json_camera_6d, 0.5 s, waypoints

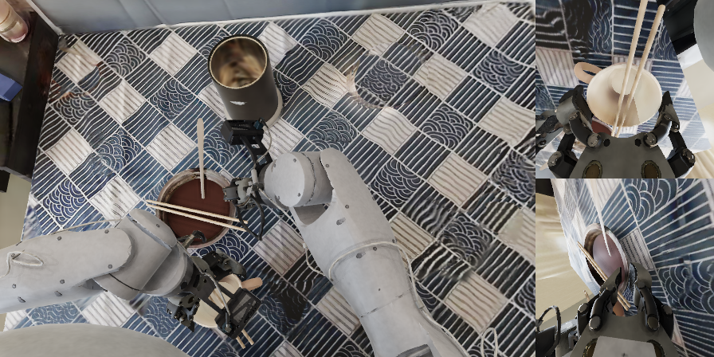R -68 31 875, -56 12 82, 82 -8 57, 13. L -90 204 816, 36 43 83, -60 79 -16, 116. Camera 867, -14 -29 -95
{"right": {"position": [-0.068, 0.031, 0.875], "rotation": [-0.133, -0.989, 0.057, 0.820, -0.078, 0.567], "gripper": 0.013}, "left": {"position": [-0.090, 0.204, 0.816], "rotation": [0.718, 0.440, -0.539, -0.598, 0.787, -0.155], "gripper": 0.116}}

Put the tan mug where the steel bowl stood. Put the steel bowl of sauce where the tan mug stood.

{"right": {"position": [-0.058, 0.020, 0.814], "rotation": [-0.148, -0.987, 0.062, 0.824, -0.088, 0.560], "gripper": 0.031}, "left": {"position": [-0.111, 0.180, 0.767], "rotation": [0.745, 0.412, -0.525, -0.572, 0.799, -0.186], "gripper": 0.121}}
